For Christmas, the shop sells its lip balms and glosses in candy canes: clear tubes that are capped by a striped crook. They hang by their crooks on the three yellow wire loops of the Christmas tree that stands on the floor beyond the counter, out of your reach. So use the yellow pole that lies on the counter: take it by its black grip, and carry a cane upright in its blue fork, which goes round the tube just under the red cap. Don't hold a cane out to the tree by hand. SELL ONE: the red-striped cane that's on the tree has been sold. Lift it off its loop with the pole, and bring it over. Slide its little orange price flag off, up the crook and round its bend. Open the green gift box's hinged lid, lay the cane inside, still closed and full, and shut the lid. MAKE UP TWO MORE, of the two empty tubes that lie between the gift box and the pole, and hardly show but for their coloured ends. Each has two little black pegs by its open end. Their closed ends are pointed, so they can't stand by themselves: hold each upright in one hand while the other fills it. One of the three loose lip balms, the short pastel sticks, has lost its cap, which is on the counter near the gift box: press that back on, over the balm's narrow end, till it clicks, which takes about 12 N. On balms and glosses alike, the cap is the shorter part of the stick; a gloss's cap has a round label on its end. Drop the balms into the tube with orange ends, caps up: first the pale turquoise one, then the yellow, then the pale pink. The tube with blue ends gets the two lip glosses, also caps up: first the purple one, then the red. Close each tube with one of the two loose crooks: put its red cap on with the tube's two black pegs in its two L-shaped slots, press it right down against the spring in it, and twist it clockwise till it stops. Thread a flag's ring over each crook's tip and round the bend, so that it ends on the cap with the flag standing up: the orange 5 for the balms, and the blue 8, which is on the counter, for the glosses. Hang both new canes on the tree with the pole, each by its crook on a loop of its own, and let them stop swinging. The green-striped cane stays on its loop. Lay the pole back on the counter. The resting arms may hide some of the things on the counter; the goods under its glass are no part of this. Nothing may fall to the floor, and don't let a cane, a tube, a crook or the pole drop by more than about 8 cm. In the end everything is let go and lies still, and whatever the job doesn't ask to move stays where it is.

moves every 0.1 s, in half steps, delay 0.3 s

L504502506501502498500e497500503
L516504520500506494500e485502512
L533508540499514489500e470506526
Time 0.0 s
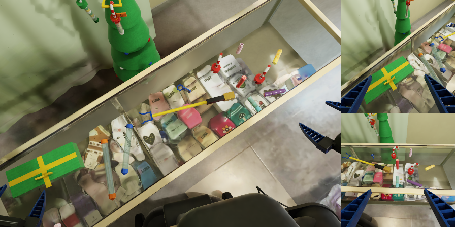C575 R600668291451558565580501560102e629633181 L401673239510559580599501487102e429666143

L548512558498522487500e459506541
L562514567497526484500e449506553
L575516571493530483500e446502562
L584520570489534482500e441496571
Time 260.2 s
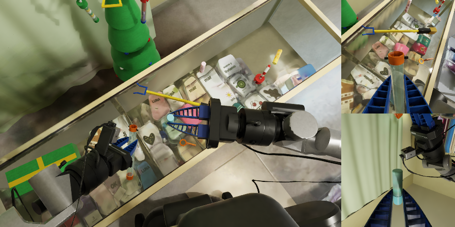C575 R497644282400500509491501400017e630645250 L471694277553565555584471454022e397618194

L540476507526520485490
L537474508526520485490
L537474508526518485490
L539476509528518486490
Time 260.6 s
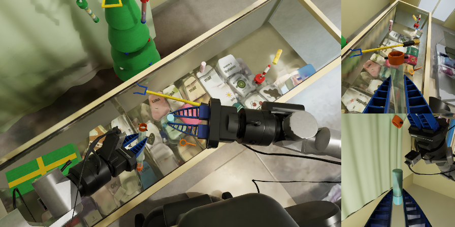C575 R497644282400500509491501400017e630645250 L480688278567546558573475436022e396622195

L539474509528520486490
L539474511526520485490
L539472511528520486490
L539472509528520486490
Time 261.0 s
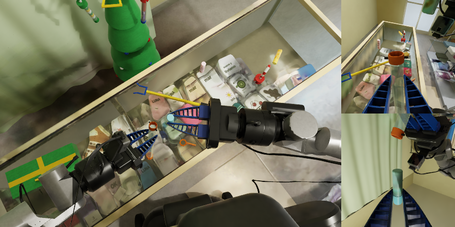C575 R497644282400500509491501400017e630645250 L488682280579527555560483422022e396629199

L539474511528518486490
L533478509523516489490
L527480507518514491490
L515488505510506495490
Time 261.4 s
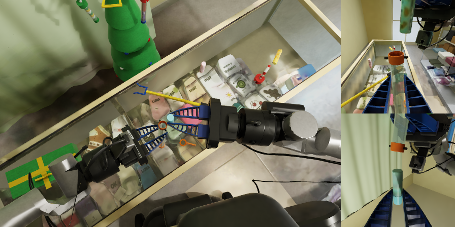C575 R497644282400500509491501400017e630645250 L496677282588507546547495412022e397636206

L506496502
hold
hold
hold
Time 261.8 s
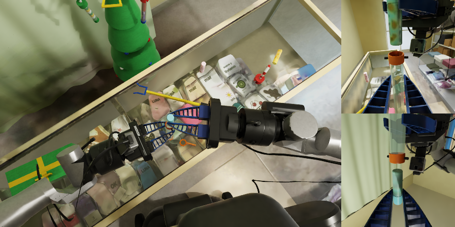C575 R497644282400500509491501400017e630645250 L500674283591500542542500409022e399640210

R500502500
R500506500
R499508502498500499490
R499508504
R499506502
R499506502
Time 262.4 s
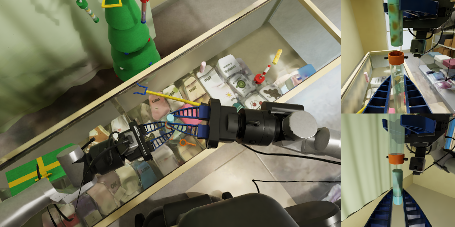C575 R497645282400500509491500400017e630645250 L500674283591500542542500409022e399640210

R499504502
hold
hold
hold
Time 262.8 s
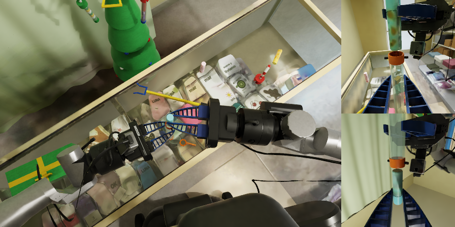C575 R497646282400500509491499400017e630646250 L500674283591500542542500409022e399640210

R500504500
R499506497
R499506497
R500506500
R500508500
R500506500
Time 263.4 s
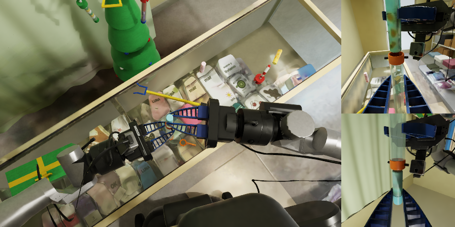C575 R497647282400500508492500400017e630647250 L500674283591500542542500409022e399640210

R502506501
R502508501
R499506502
R500506500
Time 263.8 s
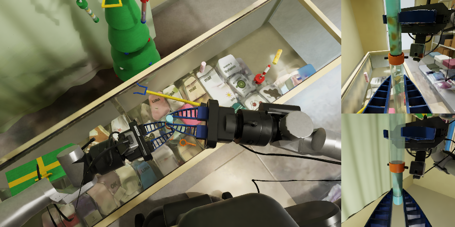C575 R497648282400500508492499400017e630647250 L500674283591500542542500409022e399640210

R500506500
R500508500
R500508500
R502506501
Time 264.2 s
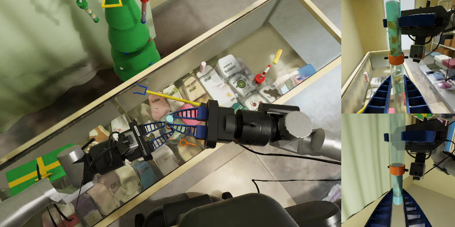C575 R497649282400500509491500400017e630648249 L500674283591500542542500409022e399640210

R502506501
R500508500
R500508500
R500508500
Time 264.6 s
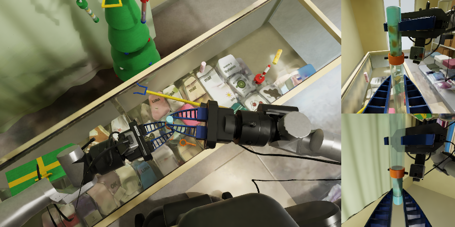C575 R497650282400500509491499400017e629649249 L500674283591500542542500409022e399640210

R502506501
R502504501
hold
hold
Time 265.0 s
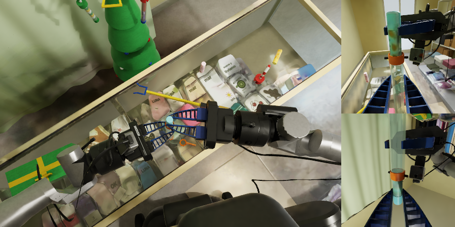C575 R497651282400500509491499400017e629650249 L500674283591500542542500409022e399640210

hold
R500500500500500500525
R500500500500500500525
R500500500500500500519
hold
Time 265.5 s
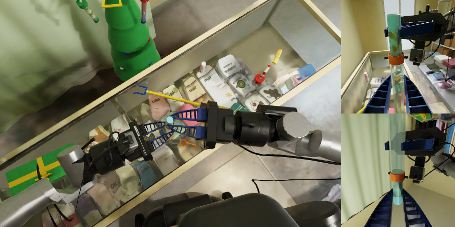C575 R497652282400500509491499400021e629650248 L500674283591500542542500409022e399640210

hold
hold
hold
hold
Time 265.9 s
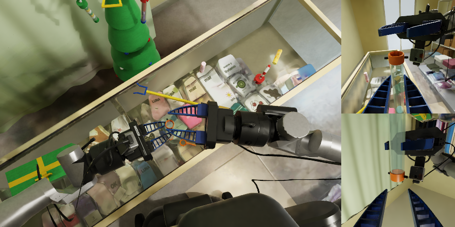C575 R497652282400500509491499400040e630648249 L500674283591500542542500409022e399640210

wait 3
R500456500
R500410500
R499432497
R499478497
hold
hold
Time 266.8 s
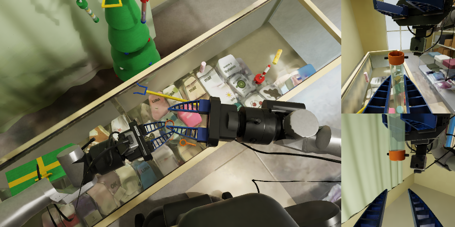C575 R497640282400500508492500400040e630643251 L500674283591500542542500409022e399640210

Re500498500
R501500504507500498500e499500502
R501500509515500499500e497502503
R502500513522498499500e497506503
R503502518527498496500e494510504
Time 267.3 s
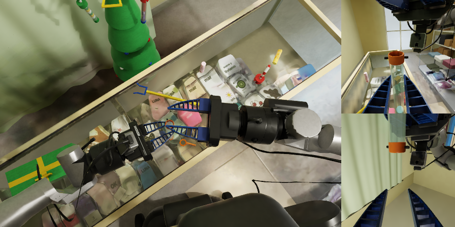C575 R497641282400501508492501400040e630642251 L500674283591500542542500409022e399640210

R503506522534500494500e494512506
R503508528540498494500e491512508
R506514534543498491500e491514510
R509522543546500488500e491516510
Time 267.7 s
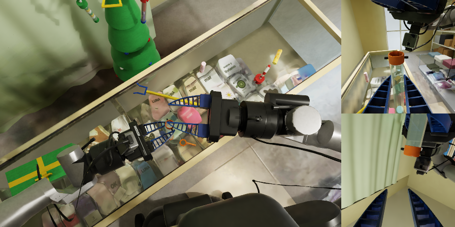C575 R498641285400502508493522403040e629643252 L500674283591500542542500409022e399640210

R511528548549500485500e489518509
R515536558551502481500e486518510
R518542567552504477500e485518512
R524550575551504473500e483518513
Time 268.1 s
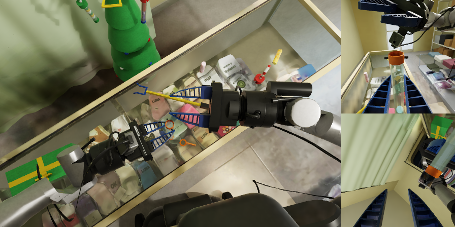C575 R499647293401509508498555416040e627646254 L500674283591500542542500409022e399640210

R531558586550504470500e482518515
R540564595547506465500e480520515
R551570601544508462500e480520515
R560570606541508459500e480518515
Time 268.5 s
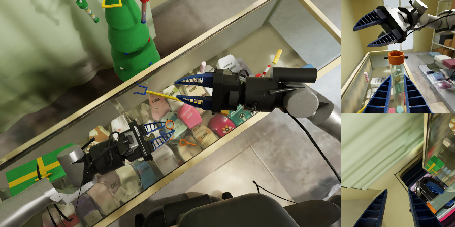C575 R504658309405525517511582443040e624650256 L500674283591500542542500409022e399640210

R571576610536510455500e478518516
R584574610532512456500e478518516
R594576605528512454500e479518514
R605576598523514451500e476516515
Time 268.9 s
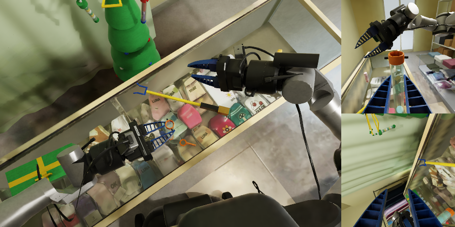C575 R517675331418546533537588469040e620654260 L500674283591500542542500409022e399640210

R612572590514514450500e476514515
R618568577509514453500e476514515
R622566566507516454500e477514513
R623564549501516454500e477512513
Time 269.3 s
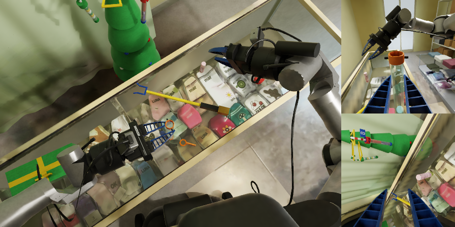C575 R540692352443566549566572479040e615657262 L500674283591500542542500409022e399640210

R621558536495514456500e477510513
R616550526494514460500e477510513
R610546511491514463500e477510511
R601540500488512467500e480508510
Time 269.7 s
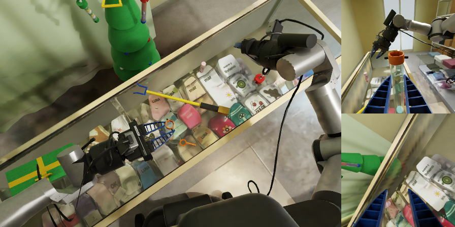C575 R567705363475579555584546472040e611660265 L500674283591500542542500409022e399640210

R590534494489512469500e480506510
R579528490488510473500e482506509
R566524486487508477500e485504508
R555518487489508482500e487504506
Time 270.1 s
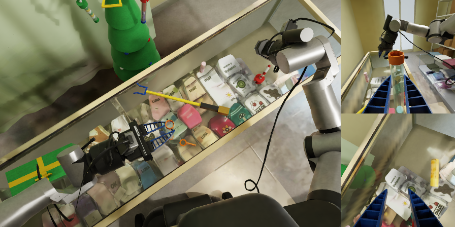C575 R590714364503586551590520461040e606661267 L500674283591500542542500409022e399640210

R540514486492506487500e491504503
R529510489495504490500e493504502
R517504493496502494500e496502501
R506504496e497500501
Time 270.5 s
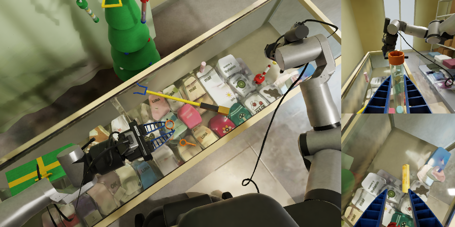C575 R602718361519588543589503455040e604662269 L500674283591500542542500409022e399640210

hold
hold
hold
hold
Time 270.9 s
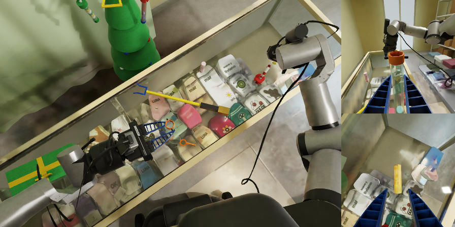C575 R604719361521589541589500454040e603662269 L500674283591500542542500409022e399640210

R501508503e498502499
R504522508e494504500
R504526506e494504500
R502514501e498504499
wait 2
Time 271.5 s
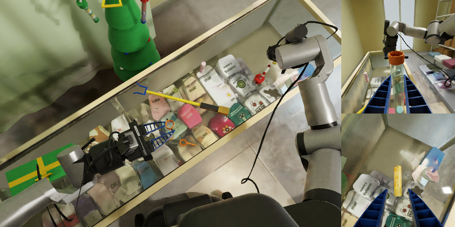C575 R605722362521589541589500454040e602662269 L500674283591500542542500409022e399640210

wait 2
R499504502
R501506503
R501506503
R501506503
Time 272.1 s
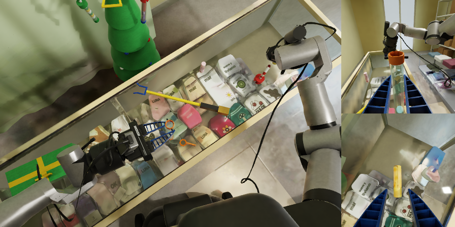C575 R605722362521589541589500454040e602663269 L500674283591500542542500409022e399640210

R501506504
R501506504
R501506504
R501506503
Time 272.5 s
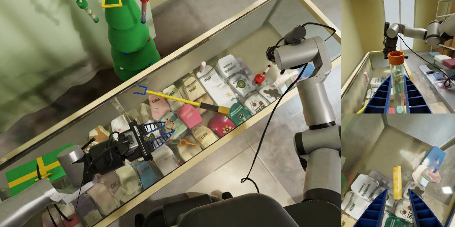C575 R606724362521589541589500454040e601663270 L500674283591500542542500409022e399640210

R501506503
R501508503
R501508503
R501506503
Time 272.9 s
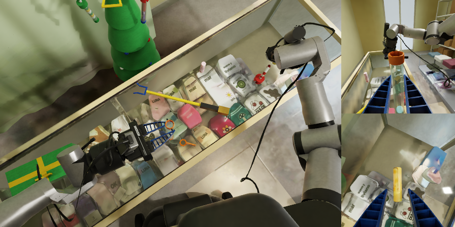C575 R606725363521589541589500454040e601663270 L500674283591500542542500409022e399640210

R501506504
R501506504
R501506503
hold
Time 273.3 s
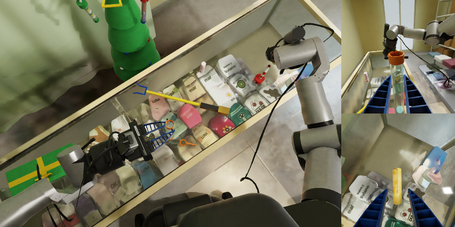C575 R606726364521589541589500454040e600663271 L500674283591500542542500409022e399640210

hold
hold
hold
R498500499500500500461
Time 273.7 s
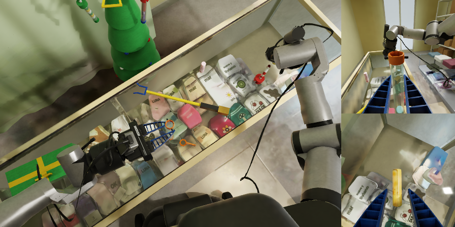C575 R606727364521589541589500454040e600662271 L500674283591500542542500409022e399640210

R498500499500500500461
R500500500500500500476
R500500500500500500484
R500500500500500500485
R500500500500500500485
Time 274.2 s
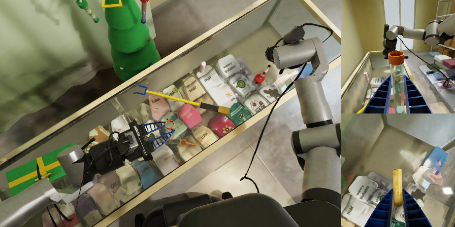C575 R606727364521589541589500454017e600663270 L500674283591500542542500409022e399640210

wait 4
R492472485
R483444469
R492458480
R499488496
R503502497
hold
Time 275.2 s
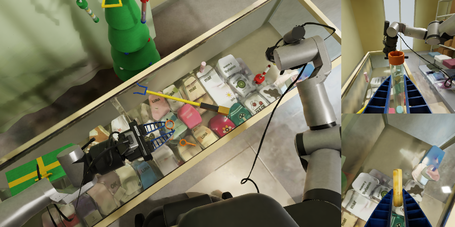C575 R604720360521588542589500455017e602663269 L500674283591500542542500409022e399640210

hold
R500498500e503500499
R492492504503502503490e503500499
R484486510508504507490e505500497
R474478515511506512490e505498497
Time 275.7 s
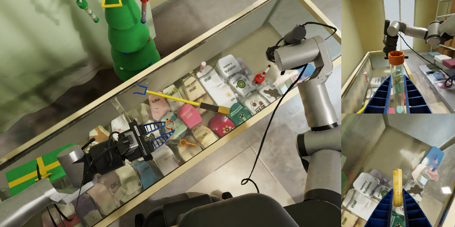C575 R604720360521589541589500455017e603663269 L500674283591500542542500409022e399640210

R467470518511508516490e506494500
R456462523515510520490e506492502
R448454525518510523490e508492501
R439448524517510527490e508492501
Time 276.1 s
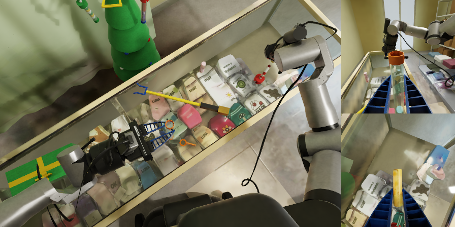C575 R599716362516587546586511450017e604662268 L500674283591500542542500409022e399640210

R434444520515510530490e508490501
R427436518517512533490e511490499
R420430513516512535490e511488499
R413428507515510539490e513488500
